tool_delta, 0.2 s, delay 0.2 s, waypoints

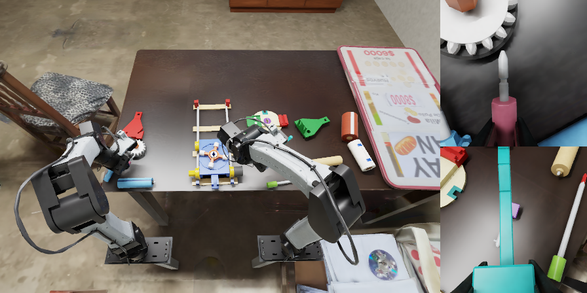R 172 689 382, 54 73 42, 59 3 -81, 30. L -350 794 386, 12 97 23, 88 0 -48, 15. Camera 843, 1 86 51, 100 -2 0

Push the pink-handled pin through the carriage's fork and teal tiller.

R438538434537497457470 L547569445491496526485
